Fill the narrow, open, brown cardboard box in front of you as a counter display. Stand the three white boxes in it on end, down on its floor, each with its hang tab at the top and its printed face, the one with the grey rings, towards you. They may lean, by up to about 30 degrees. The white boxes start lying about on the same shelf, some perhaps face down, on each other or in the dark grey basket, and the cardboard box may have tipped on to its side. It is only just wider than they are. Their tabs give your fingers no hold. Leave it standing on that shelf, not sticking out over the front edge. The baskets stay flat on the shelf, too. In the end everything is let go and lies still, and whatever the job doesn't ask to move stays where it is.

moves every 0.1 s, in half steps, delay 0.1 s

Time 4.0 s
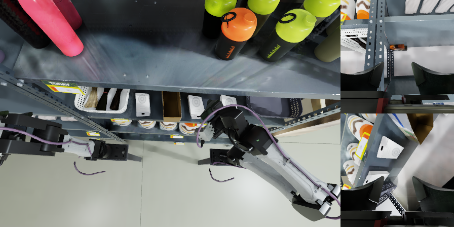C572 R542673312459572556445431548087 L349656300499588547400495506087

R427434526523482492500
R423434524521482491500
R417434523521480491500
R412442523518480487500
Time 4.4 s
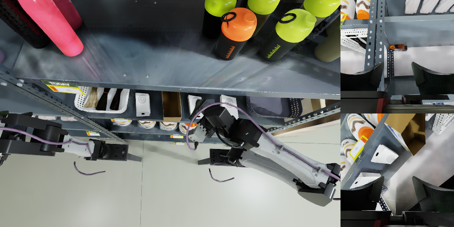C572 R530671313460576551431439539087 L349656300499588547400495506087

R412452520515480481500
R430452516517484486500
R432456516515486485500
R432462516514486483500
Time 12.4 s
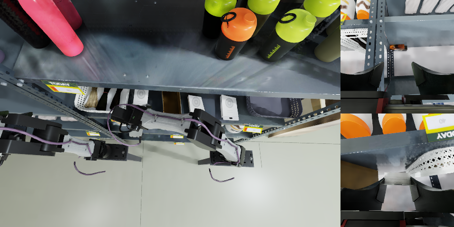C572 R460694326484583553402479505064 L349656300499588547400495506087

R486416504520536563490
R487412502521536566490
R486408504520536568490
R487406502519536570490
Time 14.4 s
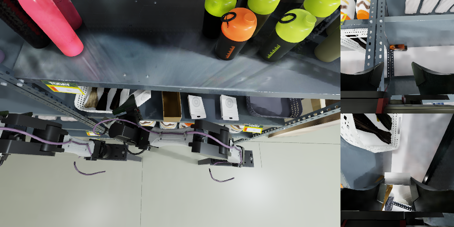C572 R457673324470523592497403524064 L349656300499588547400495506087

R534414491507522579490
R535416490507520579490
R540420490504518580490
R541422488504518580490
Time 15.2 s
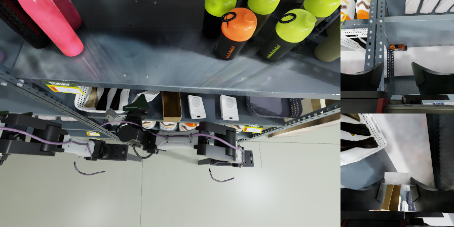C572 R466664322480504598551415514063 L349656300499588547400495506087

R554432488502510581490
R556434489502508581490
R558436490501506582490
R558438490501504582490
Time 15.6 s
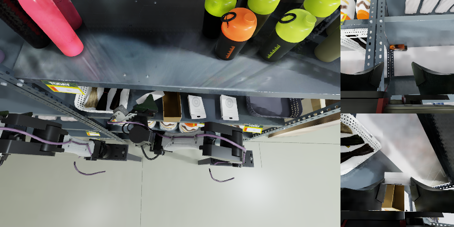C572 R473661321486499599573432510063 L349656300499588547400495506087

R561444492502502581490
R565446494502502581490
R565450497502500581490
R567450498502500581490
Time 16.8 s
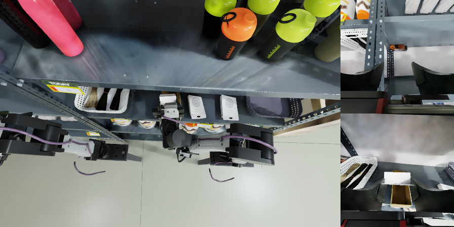C572 R497658320496492600600498504063 L349656300499588547400495506087

R527484505504496527490
R525482504504496525490
R525482504504496525490
R525484504503496524490
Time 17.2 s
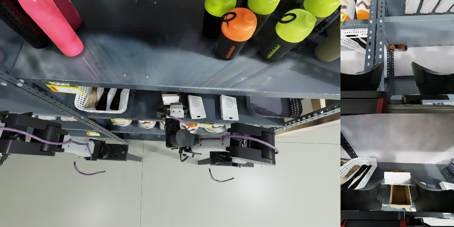C572 R499660321497493600600503503063 L349656300499588547400495506087

R521482503504496523490
R517478502505496521490
R512476502504494518490
R511476501505494516490
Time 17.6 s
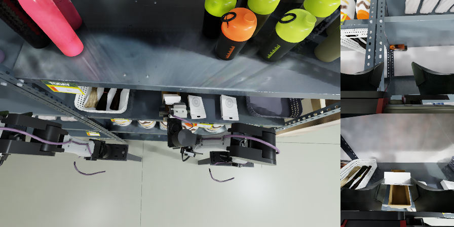C572 R500660321498493600600506503063 L349656300499588547400495506087

R511478501504494514490
R511478501505494512490
R511478501505494512490
R511478501505494512490
R511478501505494512490
R511478501505494512490
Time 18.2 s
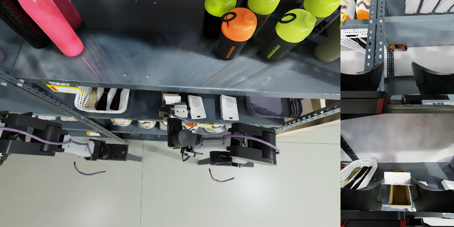C572 R502660321498492600600508503063 L349656300499588547400495506087

R506478501503494511490
R498482499503494511490
R496492500502496505490
R494500499
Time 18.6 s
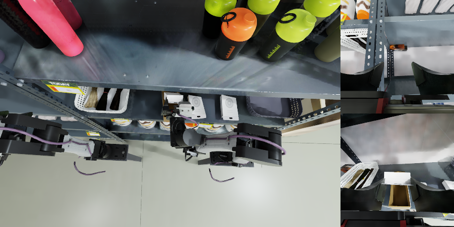C572 R503657321498491600599512503063 L349656300499588547400495506087

R494502499
R494502499
R494502499
R494502499
R494502499
R494502499
R496502500
R496502500
hold
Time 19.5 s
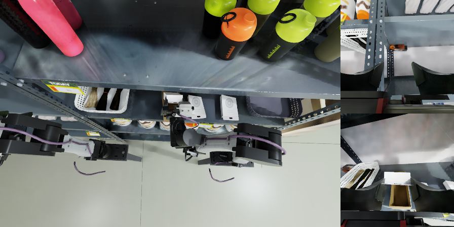C572 R502657321497491600599513504063 L349656300499588547400495506087

hold
hold
R498508499498498495490
R498514499498498492490
R498522499495498488490
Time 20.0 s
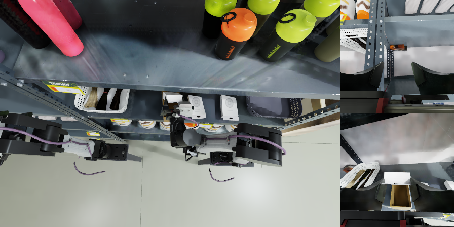C572 R502657321496491599599514505063 L349656300499588547400495506087

R499526497495500484490
R499528497494500481490
R499528497494500481490
R501526498495500484490
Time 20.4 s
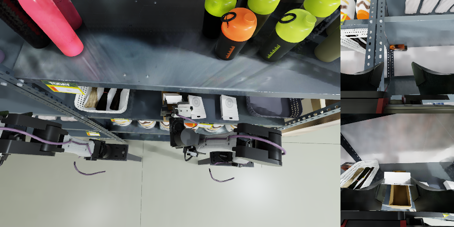C572 R501660321495492600599509505063 L349656300499588547400495506087

R501526498495500484490
R500528500495500484490
R499530502493502483490
R499532502494502481490
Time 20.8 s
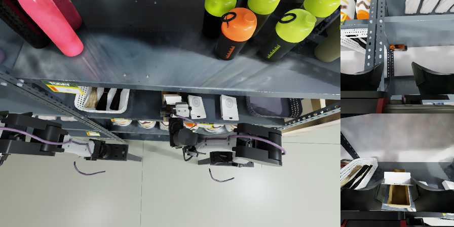C572 R501662321495494600600506506063 L349656300499588547400495506087

R499530502494502481490
R499530502495502484490
R499532502495502484490
R498536504493502483490
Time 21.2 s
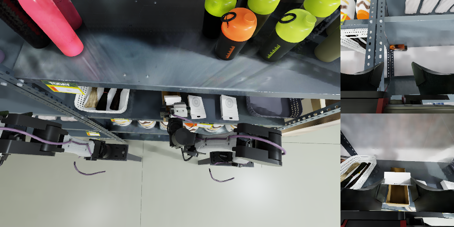C572 R501664321494496600600502506063 L349656300499588547400495506087

R498538504494502481490
R498538504494502481490
R498534504496502482490
R498532508492502485490
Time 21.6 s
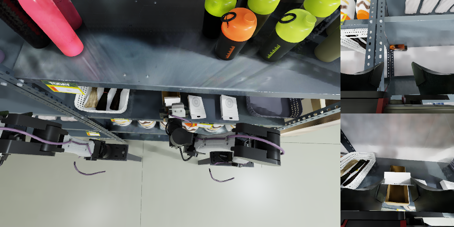C572 R500667321493498600600498507063 L349656300499588547400495506087

R497532510490500485490
R496532511489500487490
R494520511490500490490
R493510512489500494490
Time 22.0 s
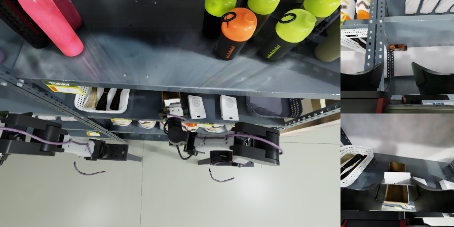C572 R500673322491503600599491509063 L349656300499588547400495506087

R497506514489500496490
R500502516486502497490
R501498514488502498490
R500496513488502500490
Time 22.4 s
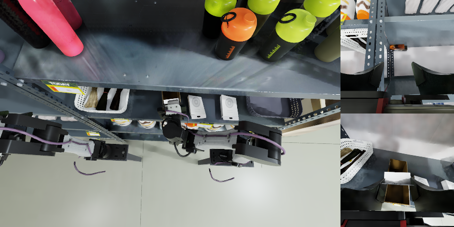C572 R499675324489510599599490512063 L349656300499588547400495506087

R501500514489504499490
R502500517488504498490
R504496518488504500490
R504492514491504500490
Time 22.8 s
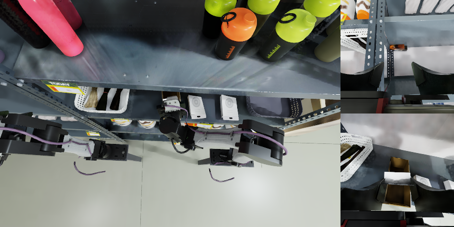C572 R498678326488517598599490514063 L349656300499588547400495506087

R504490514493506501490
R502486517493506501490
R503486520493506501490
R505488521493506501490
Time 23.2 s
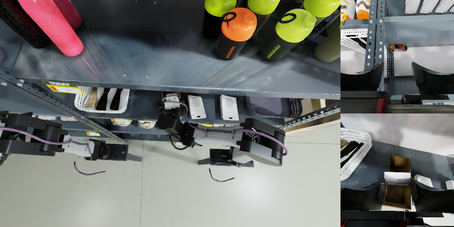C572 R498680328488522597598490515063 L349656300499588547400495506087

R504490518494506499490
R501490519494506499490
R500488521496508500490
R502492522495508497490
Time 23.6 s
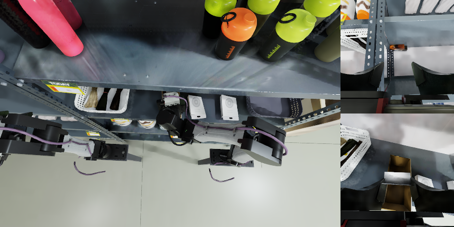C572 R498680330488527595598491515063 L349656300499588547400495506087

R504496523495508497490
R502500522496506495490
R502504522494506494490
R501506523495506493490
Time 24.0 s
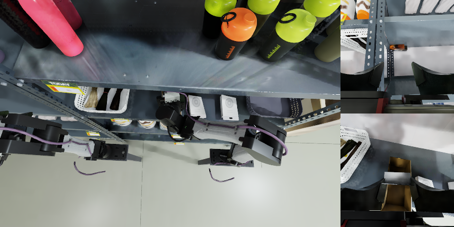C572 R498680332488530595599492515063 L349656300499588547400495506087

R501508523495508493490
R501508523494508494490
R501506523494506494490
R501506523496506495490
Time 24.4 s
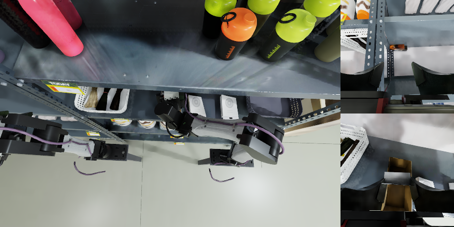C572 R498682335489534593599492515063 L349656300499588547400495506087

R501506523497506494490
R500506525497506494490
R500506525495506493490
R500502525497506494490
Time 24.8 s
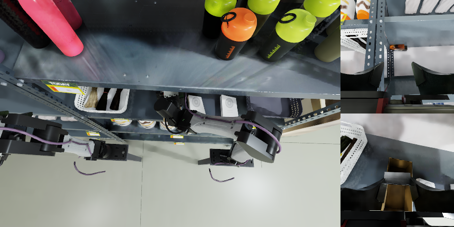C572 R497683337489538592599492515063 L349656300499588547400495506087

R500502525497506494490
R500504525497506494490
R500506525497506494490
R497506526498506495490
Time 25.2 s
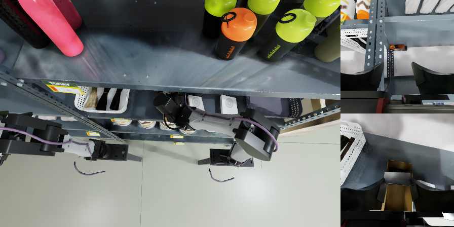C572 R497684340490540591599491515063 L349656300499588547400495506087

R498506524498506495490
R497504526500506496490
R497502526500504496490
R496500525502504496490
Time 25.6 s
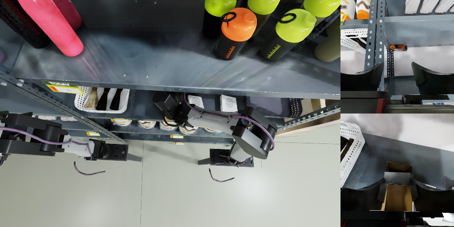C572 R497684343490541591599492514063 L349656300499588547400495506087

R495498527502504496490
R495498527505504496490
R494496528505504496490
R492494527506504497490
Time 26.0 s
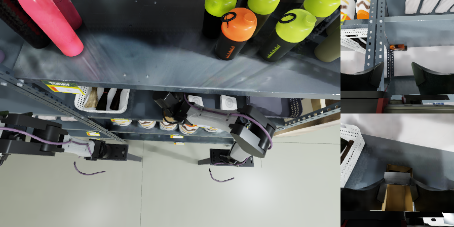C572 R496684344491541591599493514063 L349656300499588547400495506087

R493494530505504498490
R493494533505502498490
R493494533505502498490
R493496535506502497490
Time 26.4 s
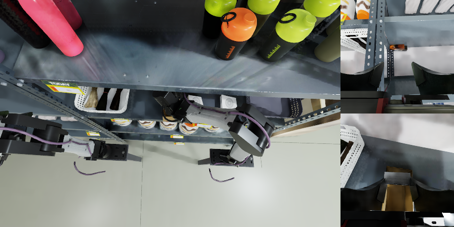C572 R496684347490541591599493514063 L349656300499588547400495506087

R493496535505504496490
R494494528505504496490
R495494529505504496490
R496496528505502496490
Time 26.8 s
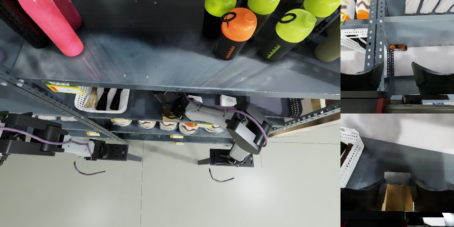C572 R496684350490541591599493513063 L349656300499588547400495506087

R496496532506504497490
R495494534506504497490
R496494537506504497490
R497494530506504497490
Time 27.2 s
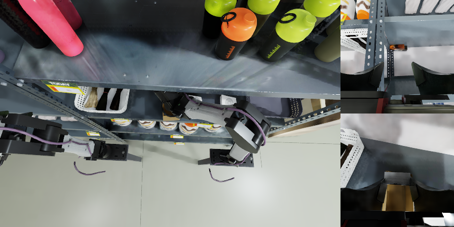C572 R495684352490541591599493514063 L349656300499588547400495506087

R499500527506504497490
R499506522505504496490
R501512523505506496490
R502518522505506496490
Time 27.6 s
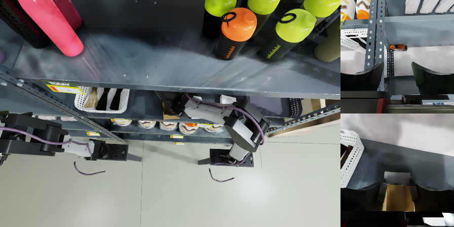C572 R495684353490541591599494514063 L349656300499588547400495506087

R503522520503506495490
R504520518504504493490
R506522515502504492490
R506522515502504492490
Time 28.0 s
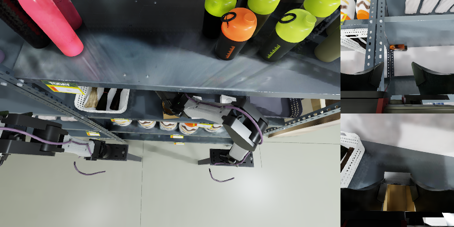C572 R494684354490539591599495514063 L349656300499588547400495506087

R507522513500504491490
R508522511500504491490
R508522511500504491490
R508522511500504491490
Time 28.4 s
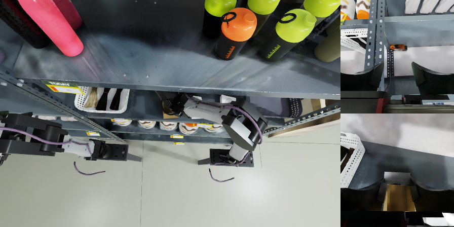C572 R494684354489539592599495514063 L349656300499588547400495506087

R508522511500504491490
R508522511500506491490
R508522511500504491490
R509520509498504492490
R510520507498504492490
R500500500500500500490
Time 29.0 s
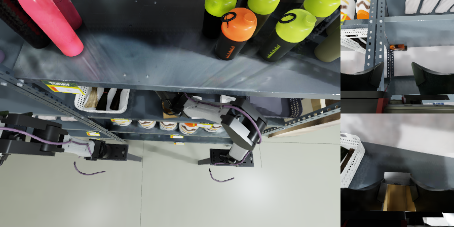C572 R494684355490538592599495513063 L349656300499588547400495506087

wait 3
R502500501500502500525 L529504497493508508500
R502500501500502500525 L559506496488516514500
R502500501500502500523 L578506495482520520500
R502502501501500498515 L584500496482522524500
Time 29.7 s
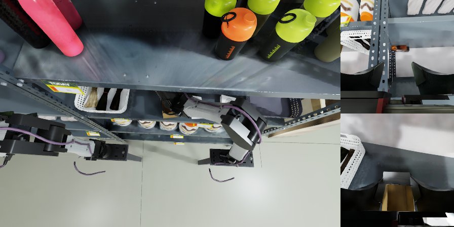C572 R494684355489538592599495513071 L357657300500589545401494510087

R502502501501500498515 L581504494482522524500
R502502501501500498515 L582510492483522523500
R502502501501500498515 L561510492486518517500
R502502501501500498515 L562512491487516516500
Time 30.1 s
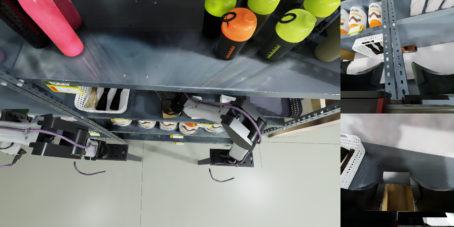C572 R494684355489538592599495513071 L371657300495592539403485521087

R502502501500500500515 L568516489487516511500
R500502500500500500515 L584520489486518508500
R500502500500500500515 L569512490489516508500
R503492490500500500515 L575516488489516508500
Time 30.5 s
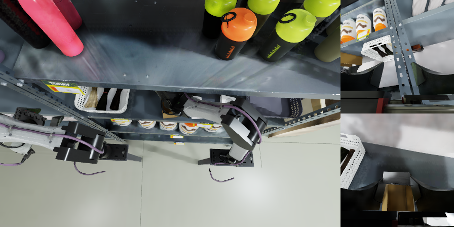C572 R494684355489538592599495513071 L383659300492593537407480530087

R504484480502498501515 L579522488488518509500
R506476469502496501515 L593526489487520511500
R510474469502496501515 L576518487490516510500
R513470464501500498515 L572520489493520510500
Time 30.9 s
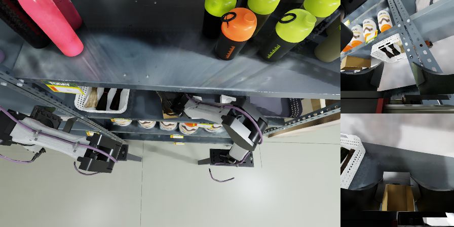C572 R495684354489538592599496514071 L395661300489593536413474541087

R514468462498502495515 L573522492494524511500
R515468467498504495515 L564524496495522509500
R516460470502508496515 L560518494498524512500
R518454476504512497514 L558516493498528512500
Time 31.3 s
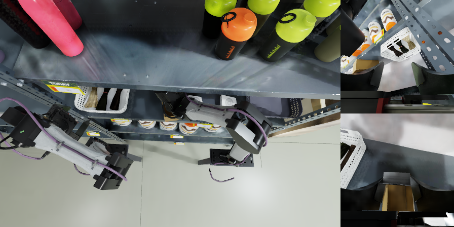C572 R495683350488540591599494515072 L407663300490592538422469554087

R517448473509518500514 L560514494500534513500
R515444472514520503514 L555512491501536514500
R509438471521524511514 L539506499506532515500
R505432473526524519513 L530500507511532517500
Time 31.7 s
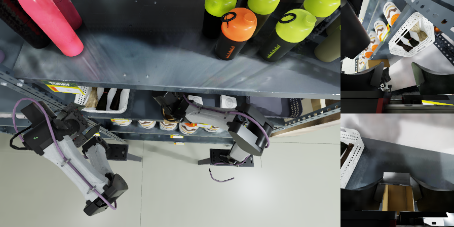C572 R495682346493538592599492511074 L419664300496591542441464572087

R511434472527526522513 L529498509511534517500
R518438471529526522512 L527496513516534518500
R527440476528528524500 L523494517516532518500
R535444478528528524500 L522494523516530516500
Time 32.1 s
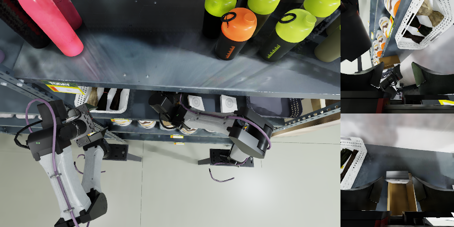C572 R495679342498529596600496503087 L428665298504590544465460585087

R549440481529532530500 L524492527519530515500
R561436481533534536500 L526490532519530515500
R580438491530536537500 L529488534520528513500
R593442501527534538500 L530488537520526513500
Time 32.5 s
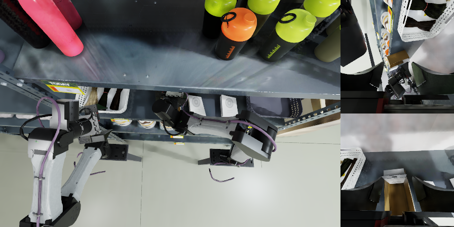C572 R502676339506519598599507492087 L435665297512588545491456589087

R581448505521530532500 L522490539517516511500
R587462516515524526500 L525490541517514511500
R591472522508520523500 L533488541517514511500
R593482521506514519500 L538486539519518511500
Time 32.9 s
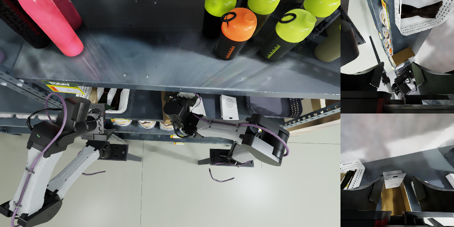C572 R514673341514514598597519483087 L440665298515588545509454588087

R589494516498508512500 L543484539520514509500
R582506508494502506500 L546482541521512507500
R581514505490500501500 L551482539521514507500
R564514500489498499500 L542478541520508504500
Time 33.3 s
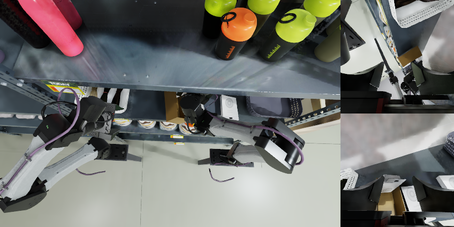C572 R529674344519516597595523478087 L447666298516589543526454585087

R563516493487494495500 L549476540522508505500
R568520484484490491500 L560474540522512505500
R584524480481490489500 L573474537521518507500
R562520482483490489500 L558474540521510503500
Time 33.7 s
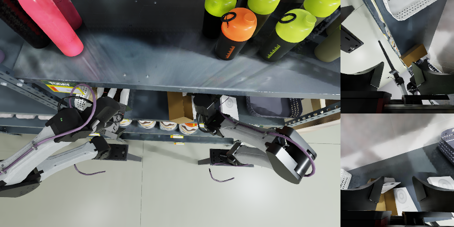C572 R541676344518522596595522477087 L455667299514589543539455580087

R555524475480486487500 L559474539522508501500
R557532467477482483500 L565474535523510503500
R574536460476482482500 L578476533522514505500
R558528465481484485500 L565478535521508503500
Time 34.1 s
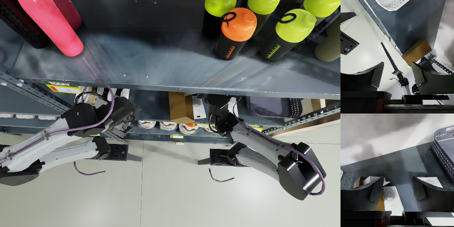C572 R553679341515528595596517479087 L463668300512589544550457575087

R549530461478480486500 L565480535521506503500
R550534454476476485500 L570480534523510503500
R565534447476476485500 L582480533524512506500
R563530443476476485500 L591488534526516512500
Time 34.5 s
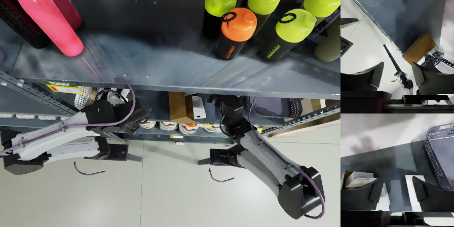C572 R564681336513534593598511482087 L473670302509589545559459569087

R553530440475472484500 L595494534526518514500
R535530448476470485500 L584488534526516512500
R536528456478476486500 L584492534527516513500
R540522465482482488500 L587494533528518515500
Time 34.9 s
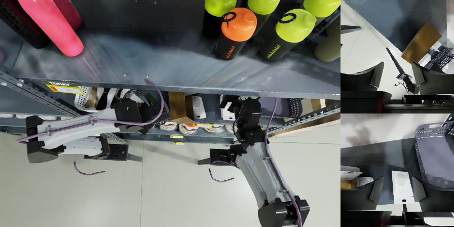C572 R576683330510541591599505487087 L485673303504587549570463561087

R546512470485490490500 L592500532530518516500
R552506480481494492500 L593506530531520523500
R555502491481494494500 L589512528532522529500
R539490499485494494500 L567506527529518522500
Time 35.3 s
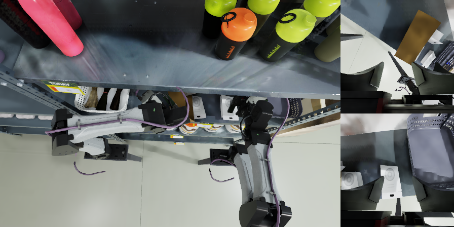C572 R587687326514550585599501483087 L500676305500583556580467550087

R514488503493490496500 L556508526530518525500
R492482502500488496500 L559506530531518526500
R491476504504490497500 L571508529531520526500
R494476503504494497500 L571520529533522532500
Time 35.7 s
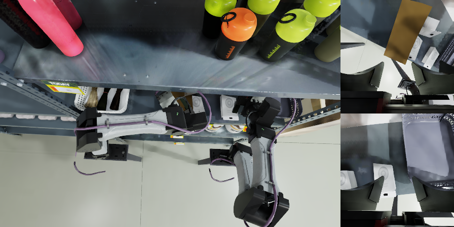C572 R589689326513555583599500485087 L512680306498578563587471540087

R495476504504496497500 L566522534534522534500
R498476504504496497500 L561518535532520533500
R498476504504496497500 L554520543532518533500
R498476504504496497500 L543518546530516532500
